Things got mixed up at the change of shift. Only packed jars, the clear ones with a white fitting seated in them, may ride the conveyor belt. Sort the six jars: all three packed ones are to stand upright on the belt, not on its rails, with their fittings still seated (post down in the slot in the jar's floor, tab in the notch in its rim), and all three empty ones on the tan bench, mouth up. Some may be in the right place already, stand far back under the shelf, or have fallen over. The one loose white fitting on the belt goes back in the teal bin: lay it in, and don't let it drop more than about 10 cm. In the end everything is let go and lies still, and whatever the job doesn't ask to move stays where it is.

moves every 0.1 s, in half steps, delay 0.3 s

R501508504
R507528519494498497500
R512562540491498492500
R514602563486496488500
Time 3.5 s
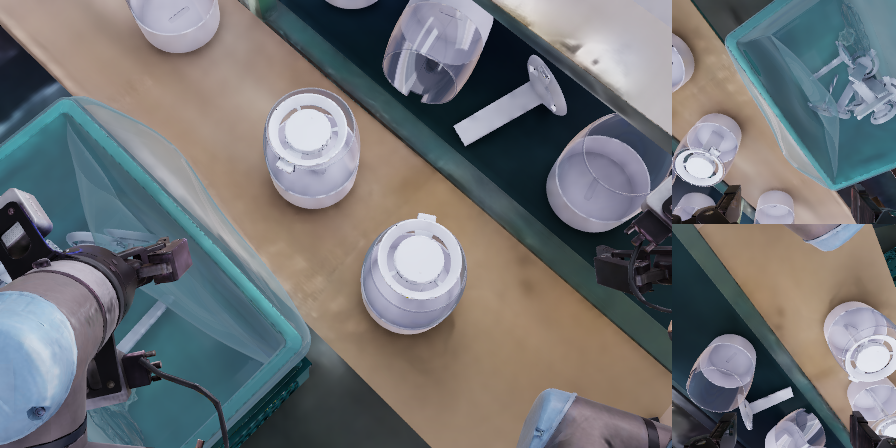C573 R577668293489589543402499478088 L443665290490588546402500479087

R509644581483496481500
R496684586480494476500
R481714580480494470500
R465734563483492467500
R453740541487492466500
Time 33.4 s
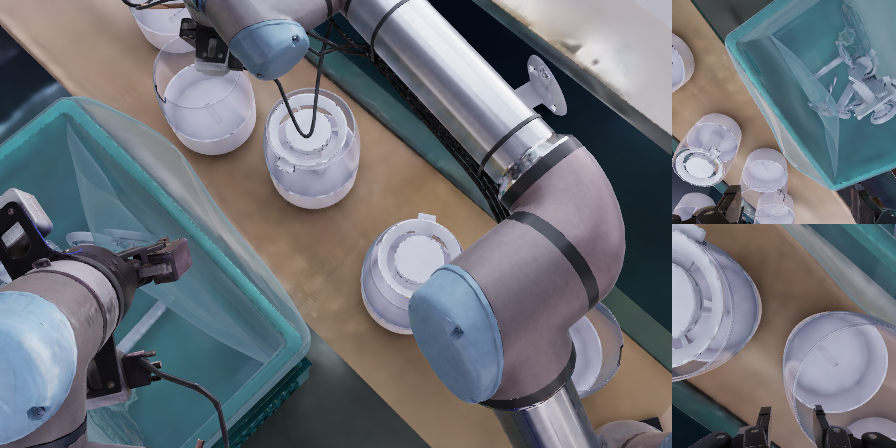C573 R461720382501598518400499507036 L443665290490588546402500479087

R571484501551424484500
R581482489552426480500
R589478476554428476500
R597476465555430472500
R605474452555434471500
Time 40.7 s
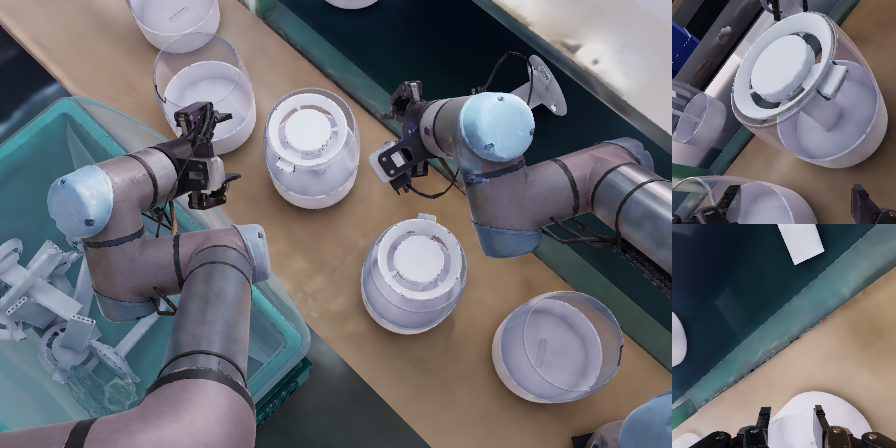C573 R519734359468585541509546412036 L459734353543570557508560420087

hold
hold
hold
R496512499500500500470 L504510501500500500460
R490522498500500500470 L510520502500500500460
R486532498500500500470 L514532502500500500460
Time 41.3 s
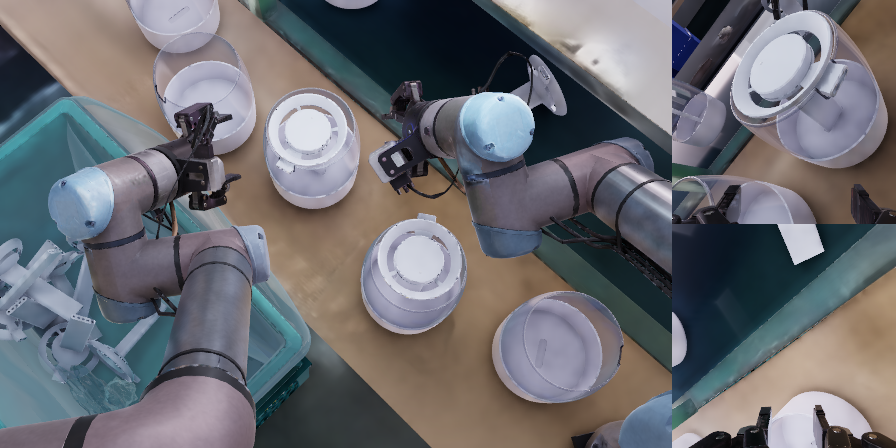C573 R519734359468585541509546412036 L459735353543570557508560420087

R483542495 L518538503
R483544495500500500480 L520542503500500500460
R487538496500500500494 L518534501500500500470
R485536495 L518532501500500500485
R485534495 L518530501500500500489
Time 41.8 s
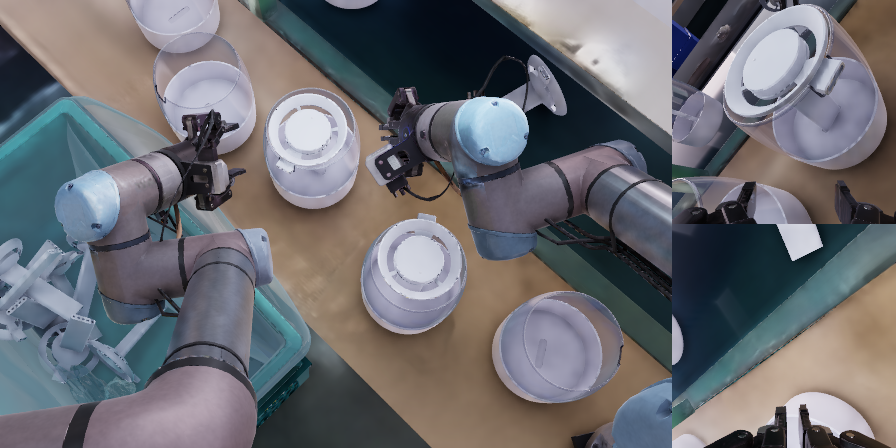C573 R518737359468585541509546412009 L460738353543570557508560420058

R485532495 L518530503500500500491
R483530495 L518528503
R484528497 L518526503
R484526497 L516524503
R486524498 L516522503
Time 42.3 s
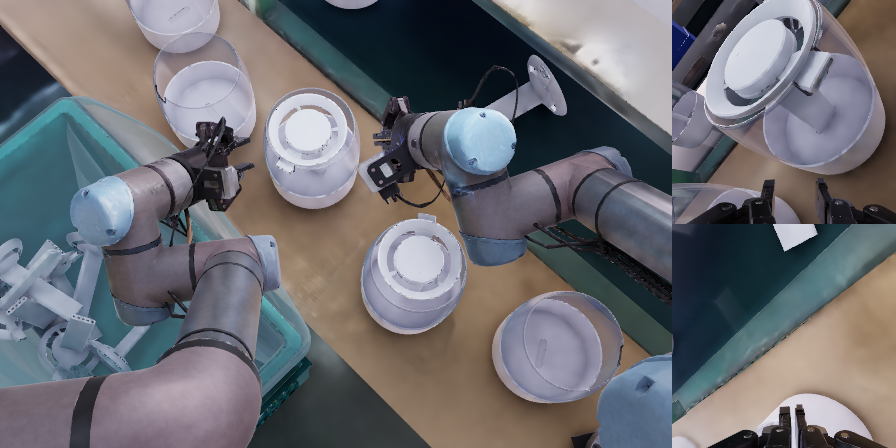C573 R516742358468585541509546412006 L462743353543570557509560420036

R486522498 L514520502
R488520498 L514518502
R490514498 L510514502
R492512499 L510510502
R492508501 L512508502
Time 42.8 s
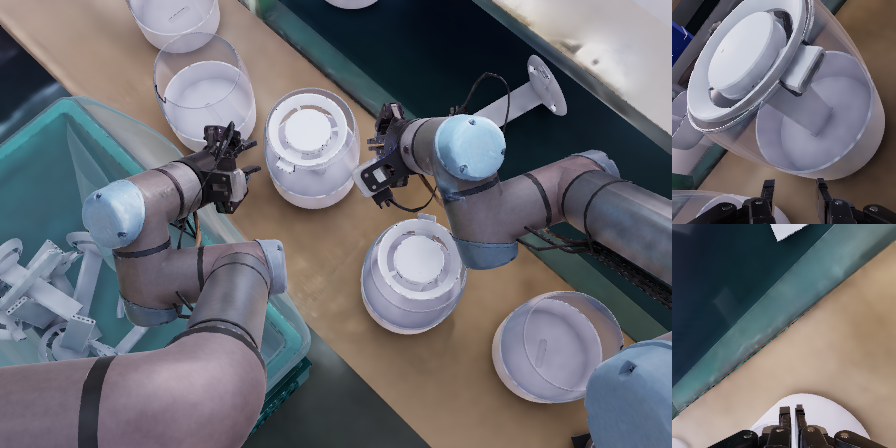C573 R514746358468585541509546412006 L464747354543570557509560420036

R492506501 L512506502
R492506501 L514506502
R492504501 L512504502
R492504499 L512504502
R494504499 L510504502
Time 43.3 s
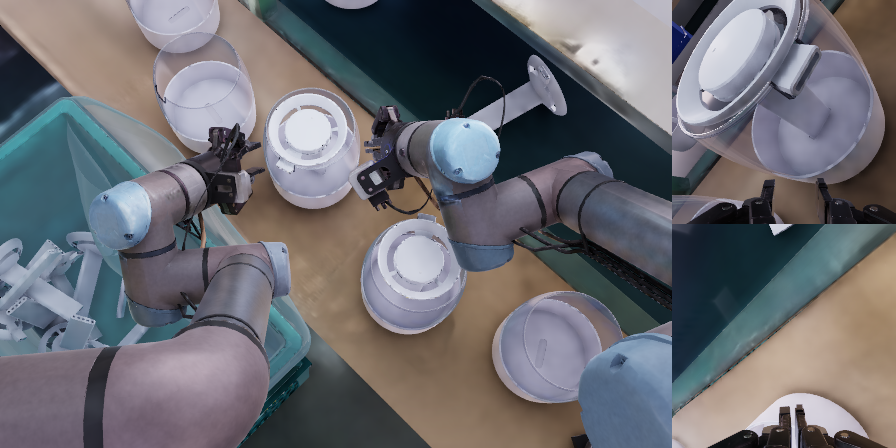C573 R512747357468585541509546412006 L466748354543570557509560420036

R494504499 L510502502
R494502501 L510502502
R494502501 L510500502
R494502501 L510500502
R494502501 L510500502
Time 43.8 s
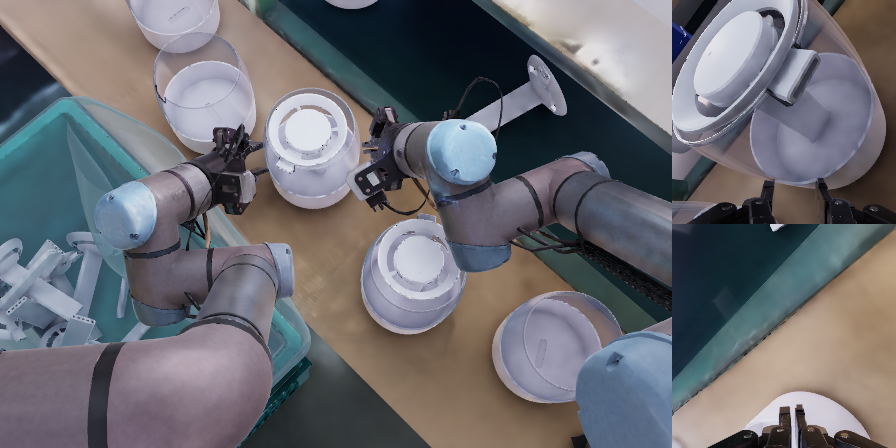C573 R512748357468585541509546412006 L467749354543570557509560420036

R494500499 L510500502
R494500499 L512500500
R494500499 L512500500
R496500499 L512500500
R496500499 L510500500
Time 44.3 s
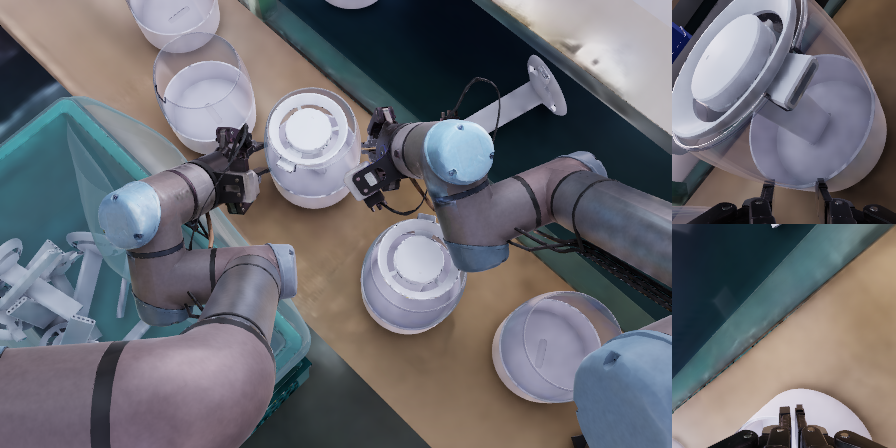C573 R511748357468585541509546412006 L468749354543570557509560420036

R494500499 L510500502
R494500499 L510500502
R494500497 L510498502
R494500497 L508498499
R494500497 L508498499
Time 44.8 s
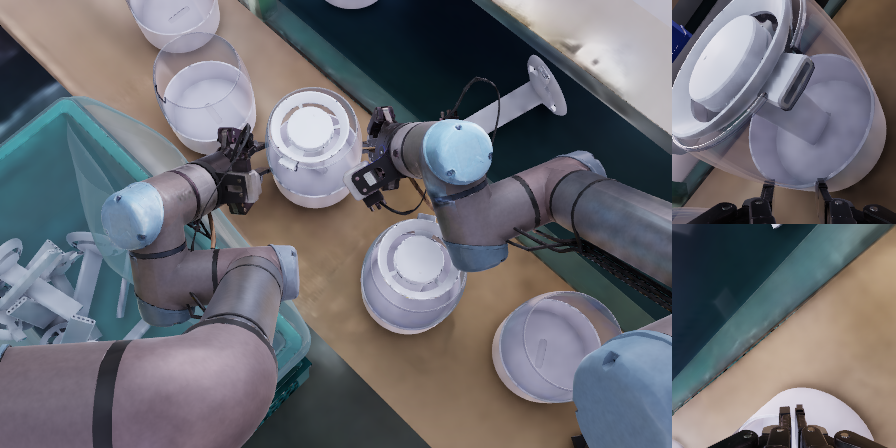C573 R511748358468585541509546412006 L469749354543570557509560420036

R494500497 L508498499
R494500497 L508498499
R494500497 L508498499
R494500497 L508498499
R494500497 L508498499
R494500497 L508498499
R494500497 L508498499
R494500497 L508498499
R494500497 L508498499
R494498497 L508496501
R494496497 L508494501
R494488497 L508486501
R494480497 L508478501
R494470497 L508468501
R492460497 L510458502
R492456497 L510456502
R492456497 L510454504
R492464497 L510464504
R492474499 L510474504
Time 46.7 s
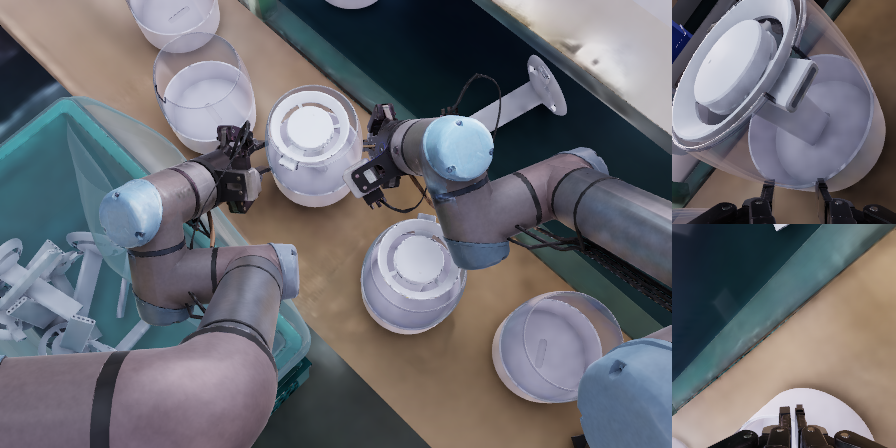C573 R511745358469586541509546412006 L469746354543570557509559420036

R492482499 L510482504
R492488499 L510488504
R492492497 L510490502
R492494497 L510492502
R492494497 L510492502
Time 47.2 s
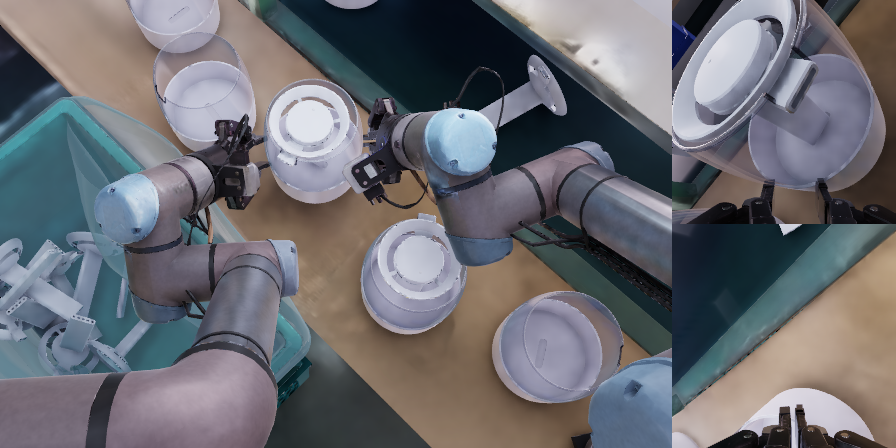C573 R511741358469586541509546412006 L469742354543570557509559420036

R492494497 L510492502
R492494497 L510492502
R492494497 L510492502
R492494497 L510492502
R492496497 L510494502
R492496497 L510494502
R492496497 L510494502
R492496497 L510494502
R499496496 L516494503500504500500
R503496494500502502495 L522494504
R514496490500504502514 L532494503500510500500
R522494487502508502500 L542492505500512498500
R529494484502510502500 L550492506500516498500
R535496481502512502500 L556492507502516498500
R537494482502514502496 L560494506500518498500
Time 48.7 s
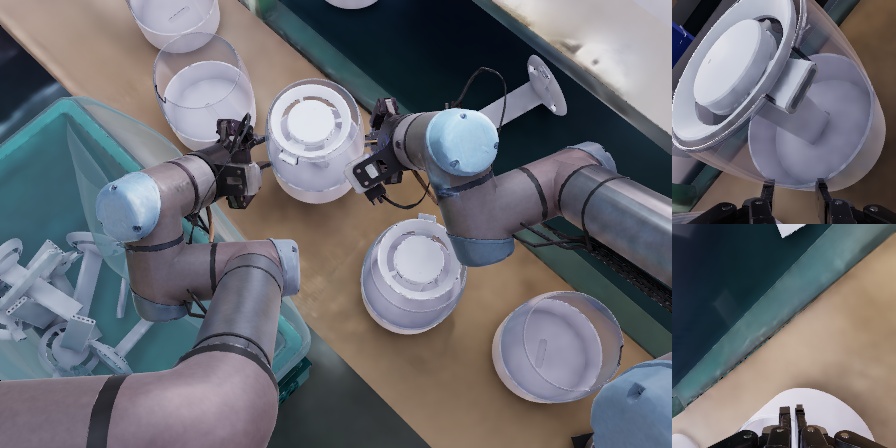C573 R512741357469586542508546411003 L470742354543571556508559420036

R539494482502514502487 L562496506500518498500
R539494482500514502487 L562496504500518498500
R541494482500514500487 L562496504500518498500
R537494482500512500495 L558496503500518498500
R537496482500512500500 L560494506500518498500
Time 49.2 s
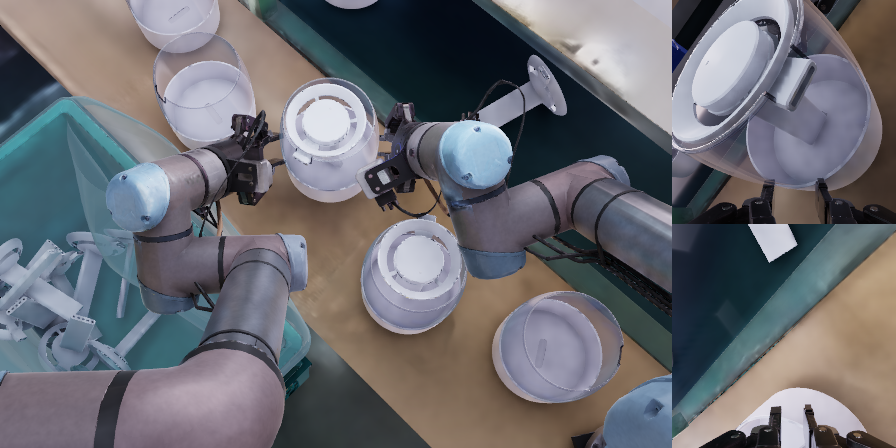C573 R519741355472585544501546411011 L476742355547571553502559419036

R537496482502512502500 L560496506500518498500
R539496482502514502500 L562496506500518498500
R539496482502514502500 L564496504500518498500
R539496482500514502500 L564494504500518498500
R539496482500514502500 L564494504500518498500
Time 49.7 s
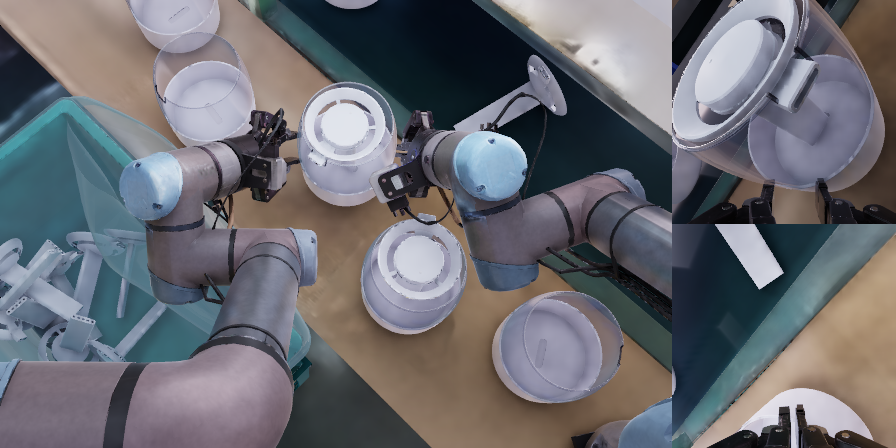C573 R525741353476586546495546411006 L482742355551571549496559419036

R537496482500514502500 L562494504500518498500
R537496482502514502500 L562494504500518498500
R537496482502514502500 L562496504502518498500
R537496484502514502500 L564496504502518498500
R537496484502514502500 L564496504500518498500
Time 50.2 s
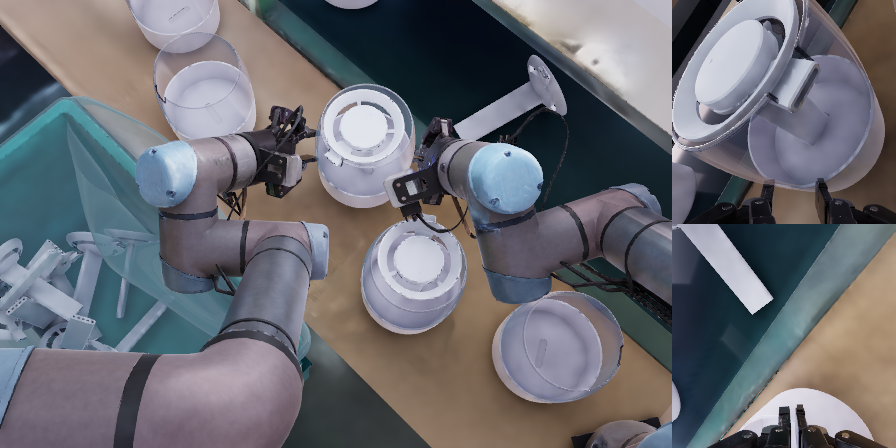C573 R531741350479586547488546412006 L490742356555571545490559420036

R539496484500514502500 L566496505500518498500
R539496484500514502500 L566494505500518498500
R535496483500512502500 L562494502500518498500
R535496483500512502500 L562494502500518498500
R535496483500512500500 L562496502500518498500
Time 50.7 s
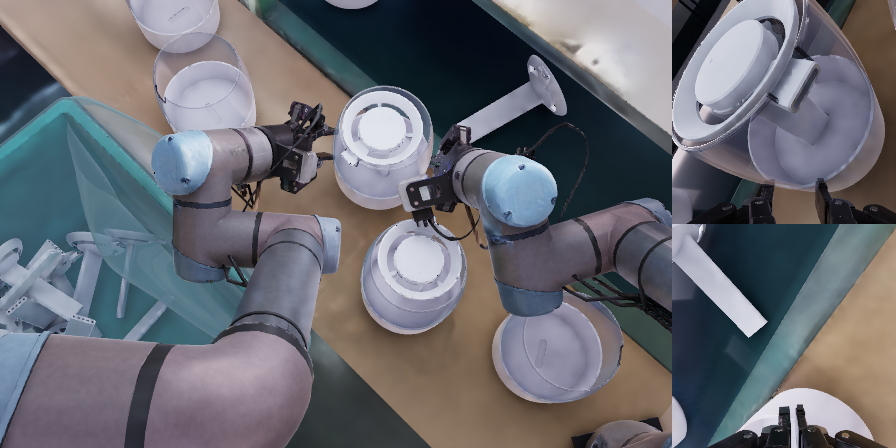C573 R538741348483585549481546413006 L497742357558570541484559421036

R535496483502514500500 L564496502500518498500
R535496483502514500500 L564496502500518500500
R537496486502514502500 L566496503500518500500
R537496486502514502500 L566494503500518498500
R534496487502514502500 L562494502500518498500
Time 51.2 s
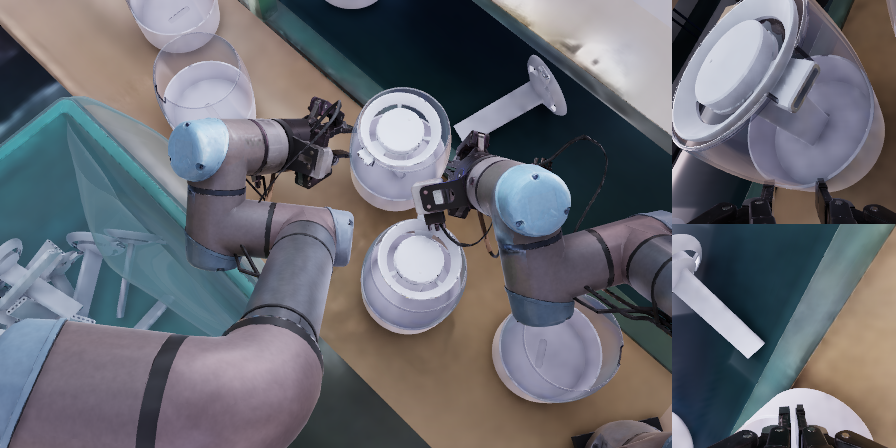C573 R544741345487586550475546415006 L504742358561570536478559423036

R532496487502514502500 L563496500500518498500
R532496487502514502500 L563496500500518498500
R534496487500514502500 L565496500500518498500
R534496487500514502500 L565496500500518498500
R534496487500514502500 L567496501498518498500
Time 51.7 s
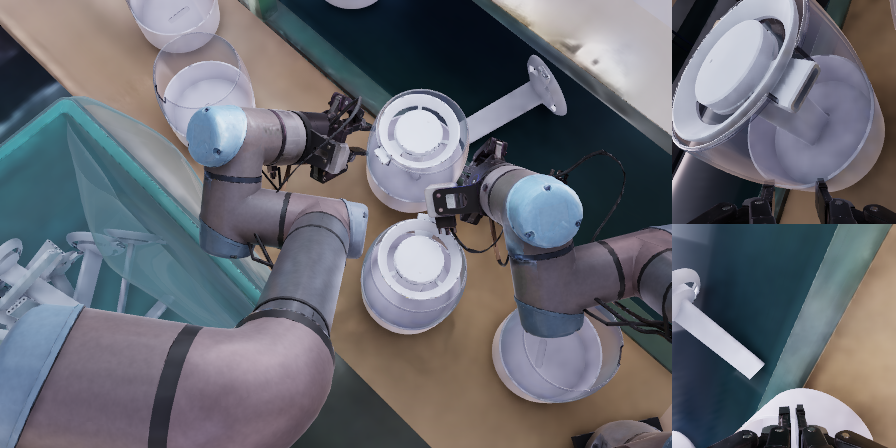C573 R550741343491585551468546417006 L511742359564570532472559425036

R534496487502514502500 L567496501498518498500
R532496487502512502500 L563496500498516498500
R532496487502512500500 L563496498500516498500
R532496489502512500500 L563494498500516498500
R532496489502512500500 L565494498500518498500
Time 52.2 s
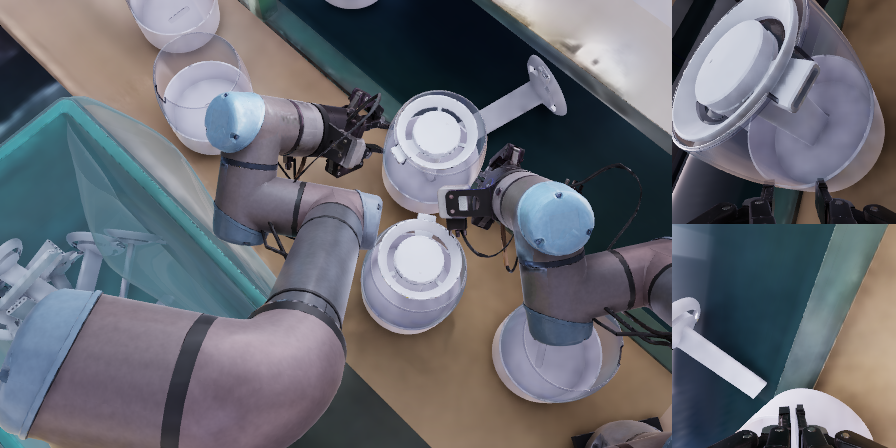C573 R556741341495586551461546420006 L518742360566570526466559427036

R532496489502514502500 L565494498500518498500
R532496489502514502500 L567496499500518498500
R532496487502514502500 L567496499500518498500
R530496489500512502500 L563496498498516498500
R530496489500512502500 L563496498498516498500
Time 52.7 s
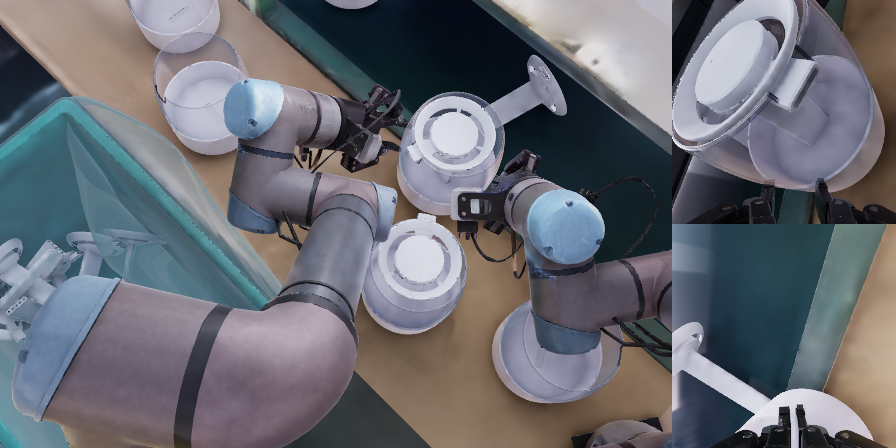C573 R562741339499585552456546423006 L525742361568570522461559430036

R530496491500512502500 L563496498498516500500
R530496491502514502500 L565496498498518500500
R532496489502514500500 L565496496500518498500
R532496489502514500500 L567496497500518498500
R532496489502514500500 L567496497500518498500
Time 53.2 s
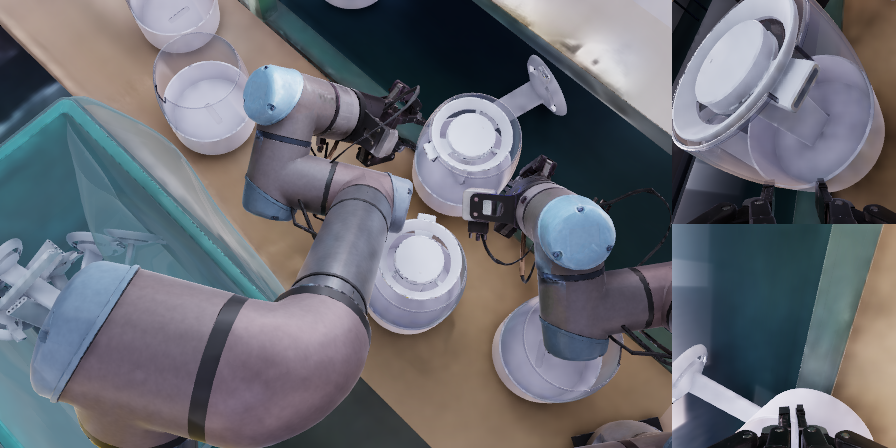C573 R568741337503586552450546427006 L533742361569571516455559433036

R530496491502512502500 L563496496500516498500
R528496492502512502500 L561496496498516498500
R528496492502512502500 L561496496498516498500
R530496493502512502500 L563496496498518498500
R530496493500514502500 L566496494498518498500
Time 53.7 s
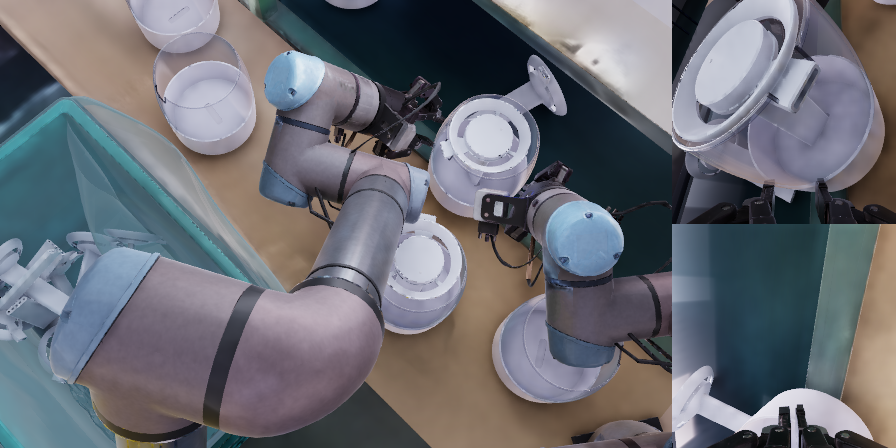C573 R573741335507585552444546431006 L540742362570570511450559437036

R530496491500514500500 L566496494500518498500
R532496491500514500500 L566496494500518498500
R528496492502512500500 L562496494500516498500
R528496492502512502500 L562496494498516500500
R527496494502512502500 L564496494498516500500
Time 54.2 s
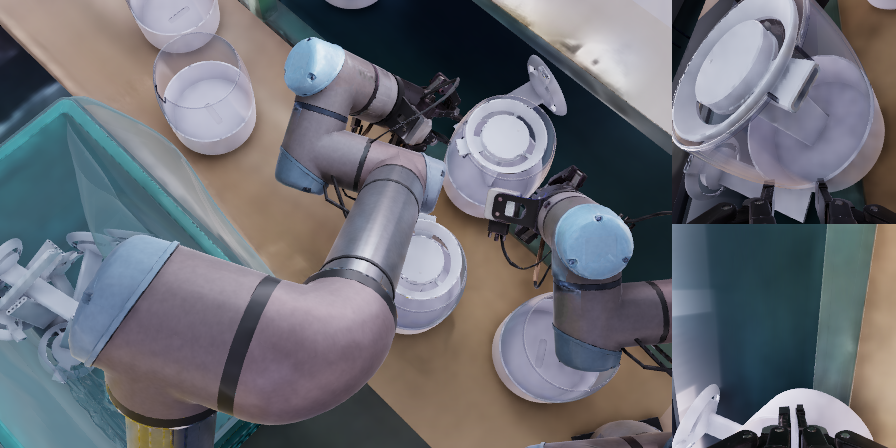C573 R578741334510585551440546435006 L547742363571570506446559440036

R529496495502514502500 L564496494498516500500
R529496495502514502500 L566496494498518498500
R530496493502514500500 L566496492498518498500
R530496493502514500500 L566496492498518498500
R527496494502512500500 L562496492498516498500
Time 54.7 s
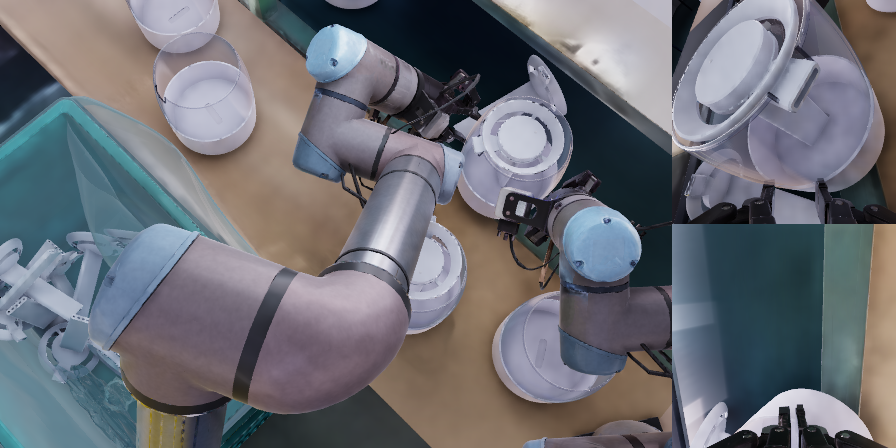C573 R583741333514585550435546439006 L554742364571571501442559444036

R527496494502512500500 L562496492500516498500
R527496494502512502500 L562496492500516498500
R527496494502514502500 L564496492500516498500
R529496495502514502500 L564498492498516500500
R529496495502514502500 L566498492498518500500
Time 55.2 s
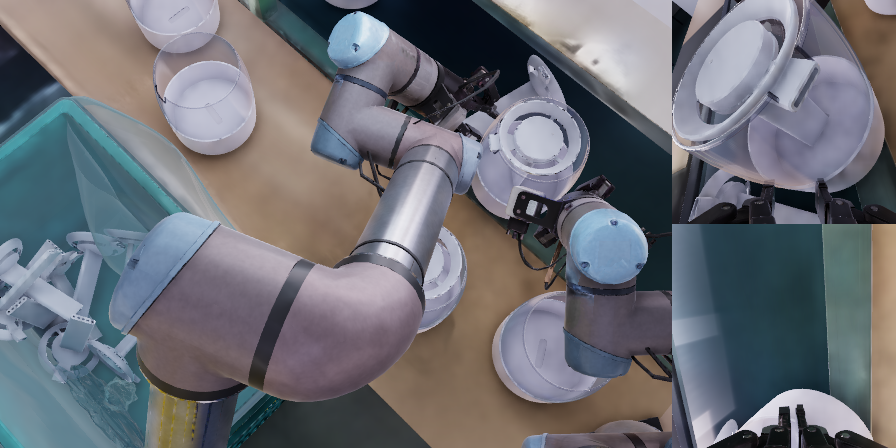C573 R587741331518585549431546444006 L561742364571570495438559449036

R529496497502514500500 L566498492498518500500
R527496496502512500500 L560498492498516498500
R527496496502512500500 L560496492498516498500
R527496496502512500500 L560496490498516498500
R527496496502512500500 L562496490498516498500
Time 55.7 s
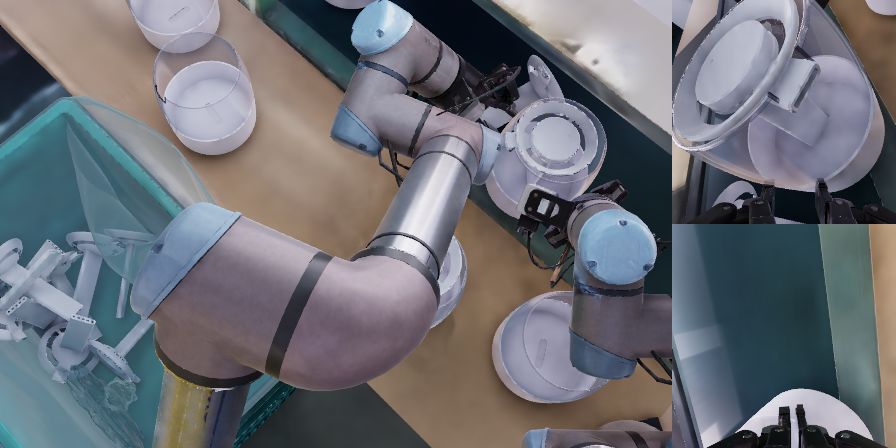C573 R592741330521585547427546450006 L568742365570571490434559454036

R527496496502514502500 L562496490498516500500
R527496496502514502500 L564498490498516500500
R529496497502514502500 L564498490498518500500
R525496498502512500500 L560498490498516498500
R525496498502512500500 L560498490498516498500
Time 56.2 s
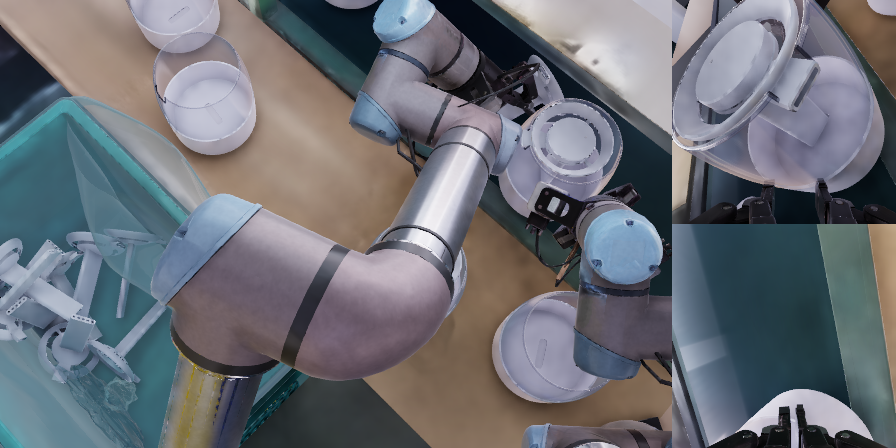C573 R597741329525585546424547455006 L575742365569570485431559459036

R526496500502512500500 L560498490498516498500
R526496500502514500500 L560496490498516498500
R527496498502514500500 L563496488498516500500
R529496499502514502500 L563496488498516500500
R529496499502514502500 L565496488498518500500
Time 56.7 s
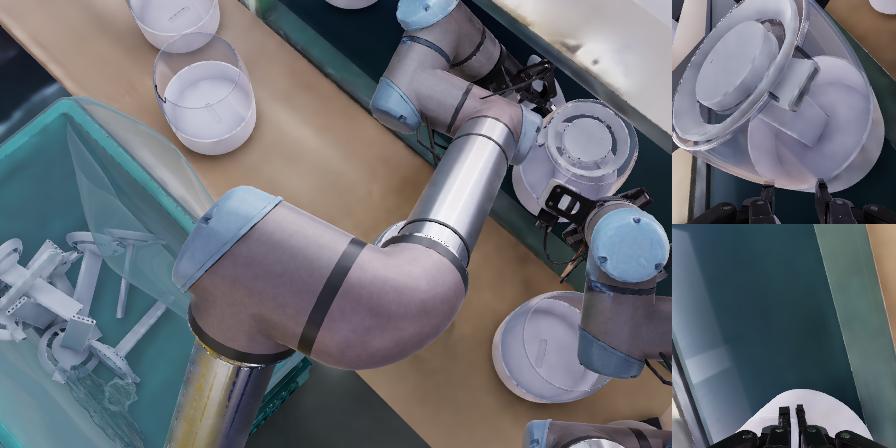C573 R601741328528585544421546460006 L582742366568570480428559464036

R526496500502512502500 L561498488498516500500
R524496500502512500500 L559498487498516498500
R524496500502512500500 L559498487498516498500
R522494502502510500500 L553498486498514498500
R518496501502510500500 L549498486498512500500
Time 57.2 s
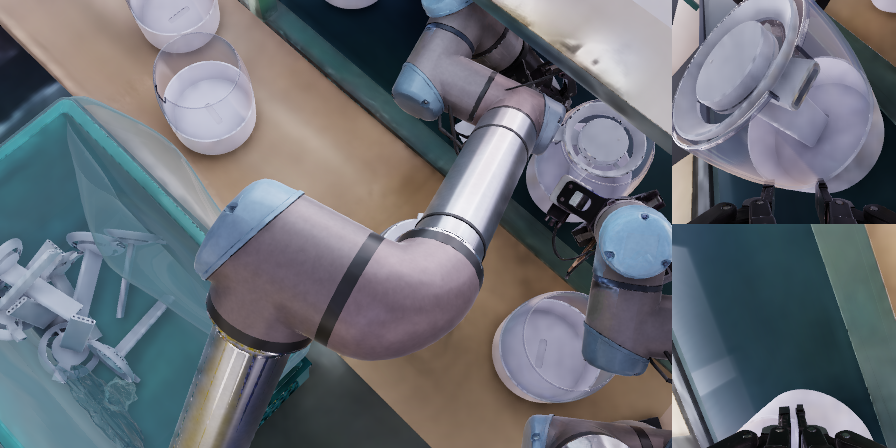C573 R606741327531585542418546466006 L589742366566571475426559469036

R512504502502506500500 L539506486498510500500
R508512503 L529514486498506500500
R503520505 L523524485
R499528504 L518530487
R499528504 L516532488
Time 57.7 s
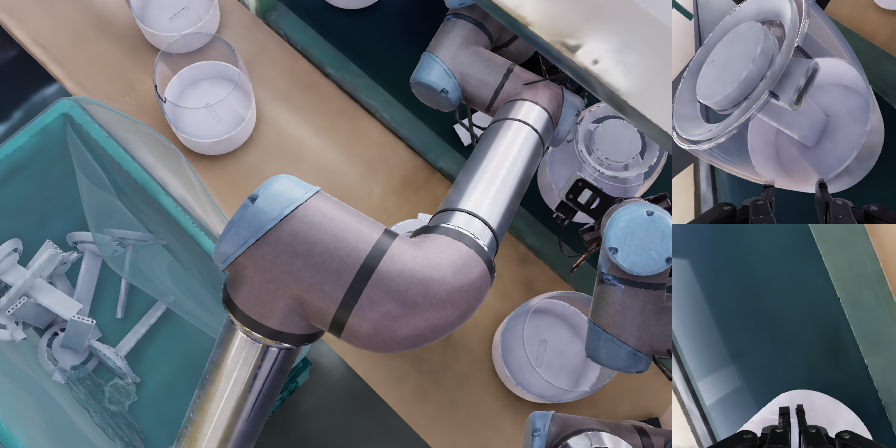C573 R609741327533585540416546471006 L595742367565570471424559473036

R497528504 L514532490
R498524502 L511526492
R498518502 L511522492
R498512498 L509514495
R501506496 L508508499
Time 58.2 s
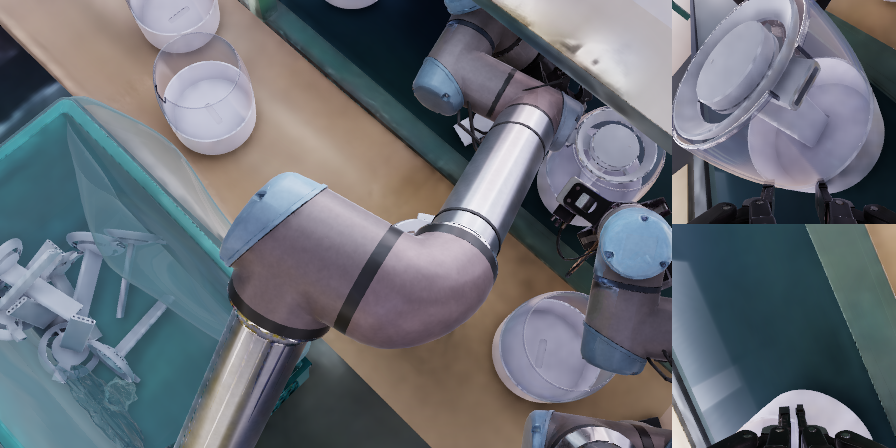C573 R609745326534585540416547472006 L596746366565570471424559474036

R502500490 L505502505
R505496485 L502496512
R503484480500500500530 L495484515
R500476478500500500530 L489476518
R498468477500500500530 L483468519
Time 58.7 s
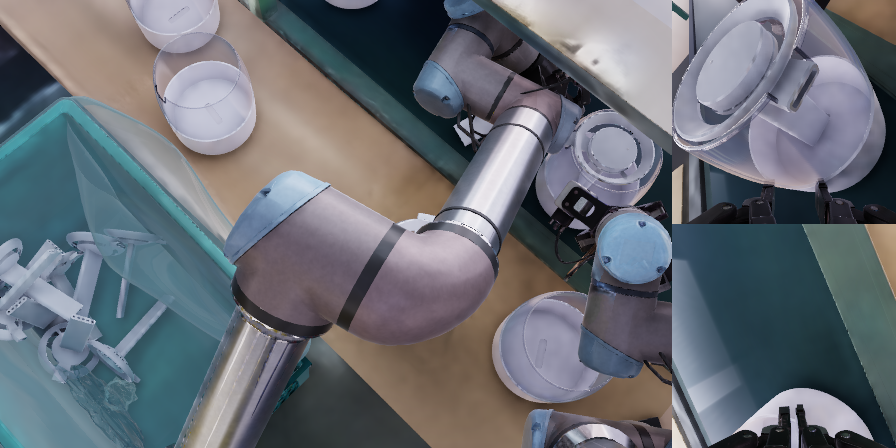C573 R609747326533585541416547472006 L596748366565570470424559474036

R495462479500500500530 L481464517
R493458479500500500520 L479458517
R493456481500500500506 L479454517
R493456483 L481452517
R494466487 L486462514
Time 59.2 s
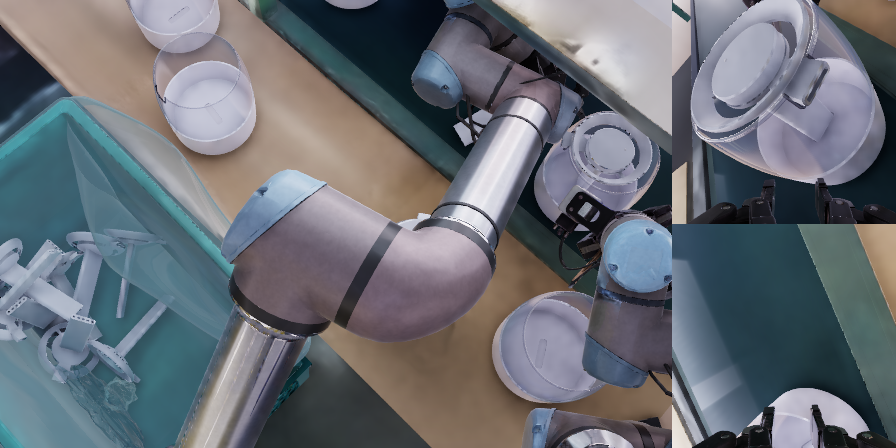C573 R609744323533585541416547472034 L595746369565570470424559474036

R495476491 L490472509
R497486493 L495480505
R499492496 L497486504
R500496498 L500488502
L500490502
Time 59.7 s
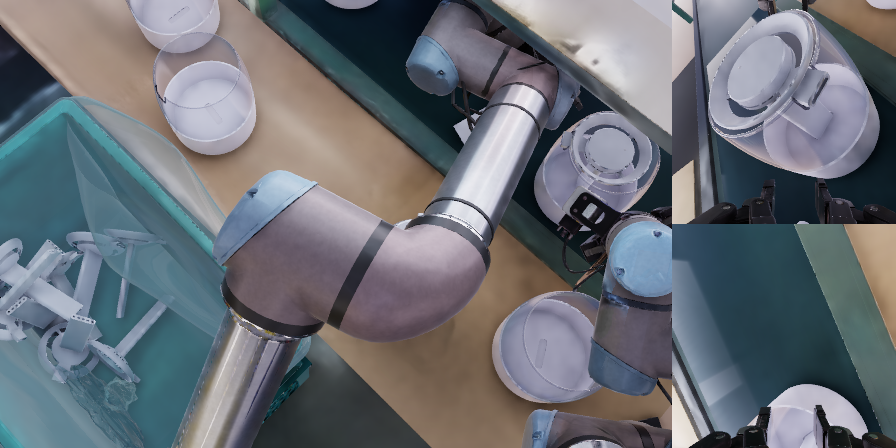C573 R608738321533585541416547472037 L592741371565570469424559474036

L500492502
L500494500
hold
hold
hold
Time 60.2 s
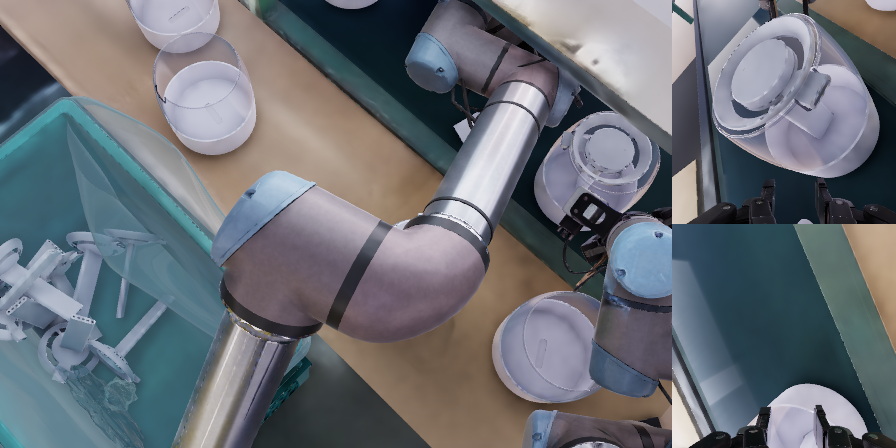C573 R608737320534585541416547472037 L592740371565570470424559474036

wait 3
L500504500504502501500
L496508501512506498500
L489514504525514498500
L483522507539524494500
L474528510554532495500
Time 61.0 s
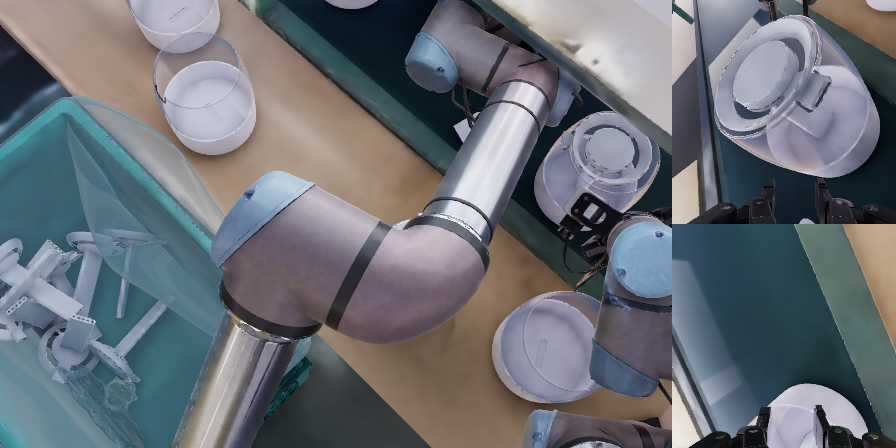C573 R608737320534585541416547472037 L592739371565570470424559474036

L466534513568542495500
L459536514582548495500
L451536514592554497500
L445534515597560500500
L441530517601562502500
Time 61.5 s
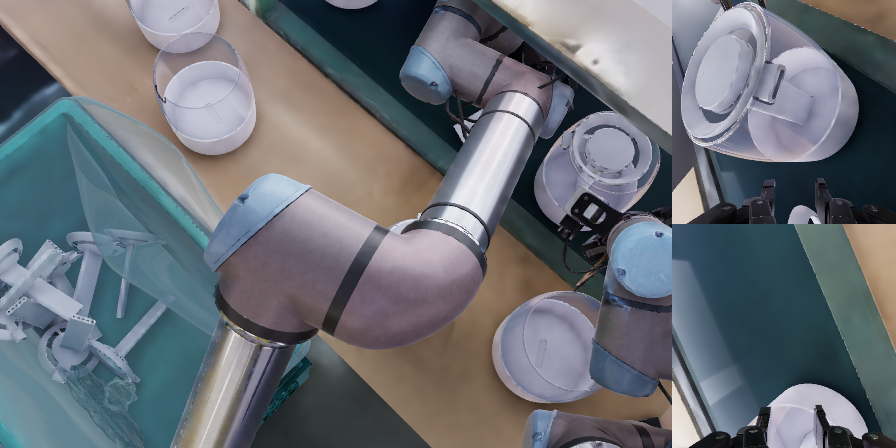C573 R608737320534585541416547472037 L588743372563574478424564498036

L437524516602562506500
L433518513602562510500
L433512511597560514500
L434506509590554517500
L438500506582548517500
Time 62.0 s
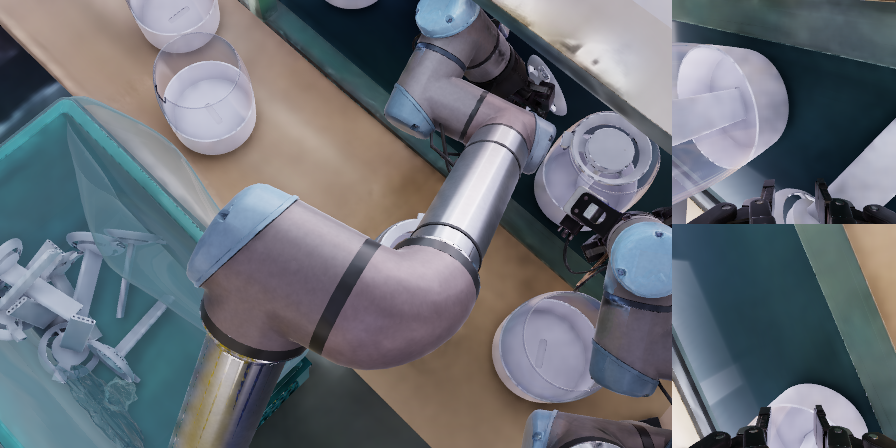C573 R608737320534585541416547472037 L580748375560580498432552551036

L444496505570542517500
L453494502558534516500
L465494500542524513500
L478496500527516508500
L488498500515508505500
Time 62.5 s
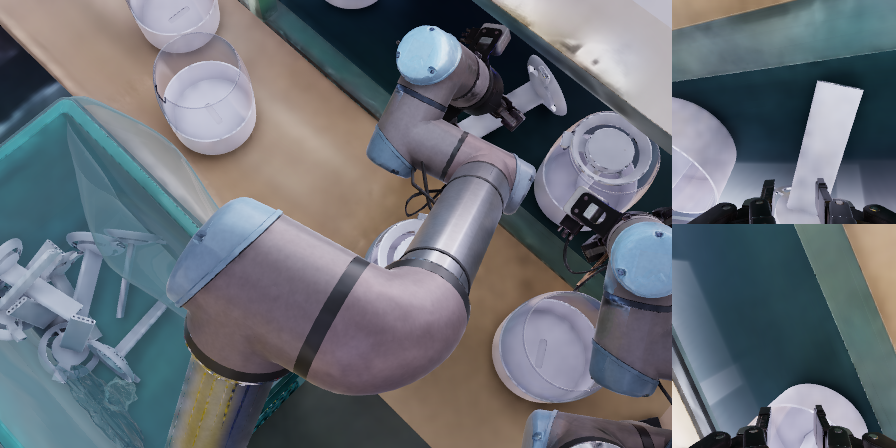C573 R608737320534585541416547472037 L571749376556581520448515584036

L496498499508504503500
hold
hold
hold
hold
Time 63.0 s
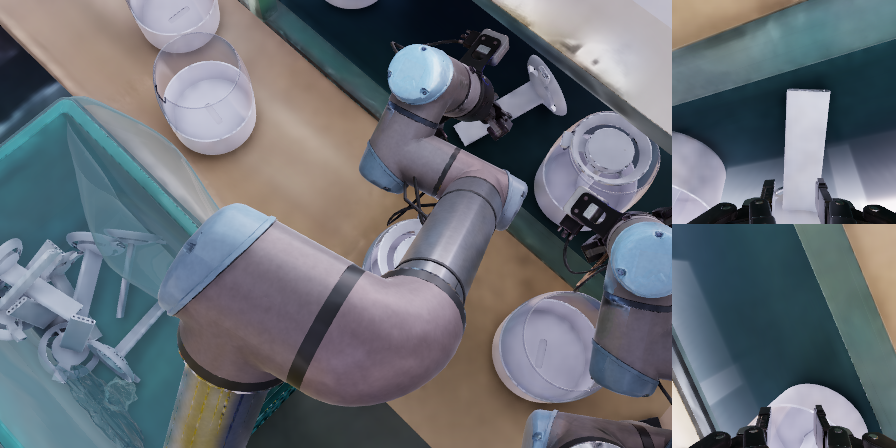C573 R608737320534585541416547472037 L567748376554580527455501589036

hold
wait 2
L499510508500500500532
L498520514500500500532
L496530522500500500532
L494540525500500500532
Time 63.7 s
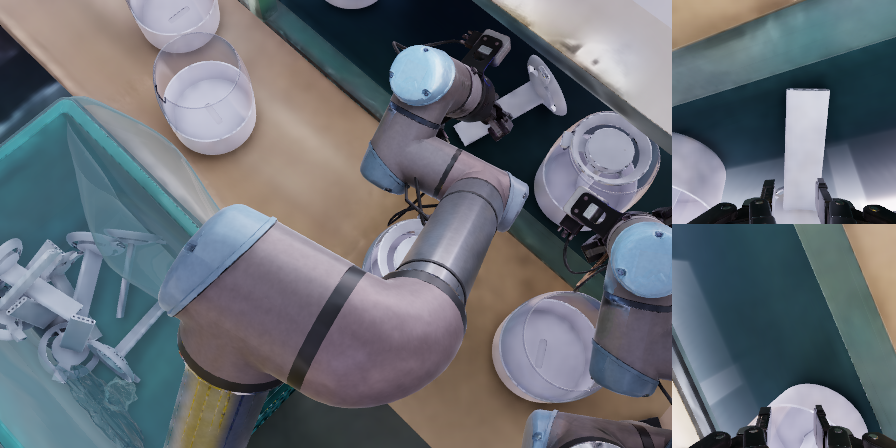C573 R608737320534585541416547472037 L567748376554580527455500589036

L500542524500500500525
L507542521500500500511
L515544519
L519544517
L522542516
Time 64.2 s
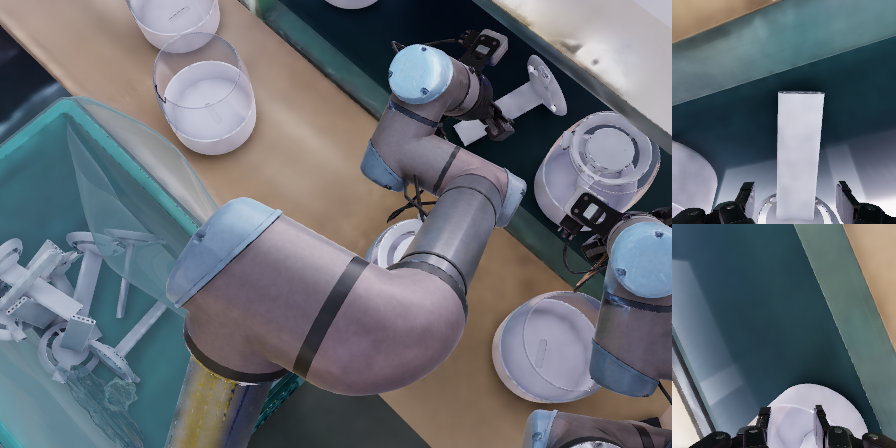C573 R608737320534585541416547472037 L567752379554580527455500589068

L524542514
L524540512
L521534509
L519530509
L515526508
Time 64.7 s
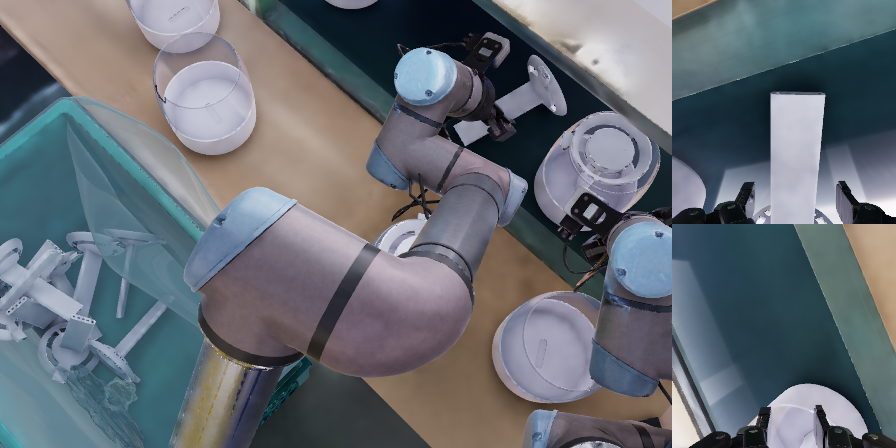C573 R608737320534585541416547472037 L570758381554580527455500589068

L511520506500500500460
L507516505500500500460
L504510503500500500460
L502508502
L500506500500500500460
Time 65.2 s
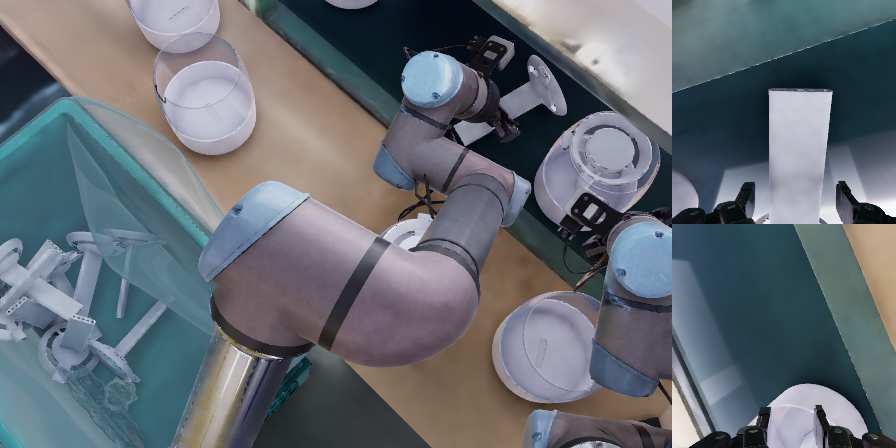C573 R608737320534585541416547472037 L573762382554580527455500589068

L500504500500500500460
L500498500500500500460
L500492500500500500460
L500480500500500500460
L500468500
